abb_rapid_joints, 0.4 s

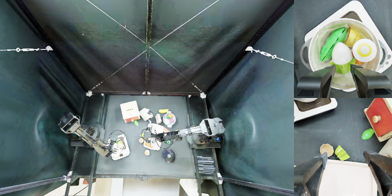R joints 8 2 29 -49 23 50, -6 4 143, 20 68 -71, 98 -9 18, 62. L joints -37 -11 44 14 61 -121, -112 257 86, 22 -7 -97, -25 -97 1, 25. Camera -206 11 1261, 43 -1 -90, 1 -100 2
T_ROB_R: MoveAbsJ [7.9,2.2,28.6,-49.1,23.1,50.0], vmax, fine, tool0;
T_ROB_R: g_MoveTo 62.4;
T_ROB_L: MoveAbsJ [-37.4,-10.6,44.3,14.2,61.1,-120.9], vmax, fine, tool0;
T_ROB_L: g_MoveTo 25.4;

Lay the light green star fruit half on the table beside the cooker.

T_ROB_L: MoveAbsJ [-37.3,-8.5,45.5,14.6,58.4,-121.8], vmax, fine, tool0;
T_ROB_L: g_MoveTo 24.9;
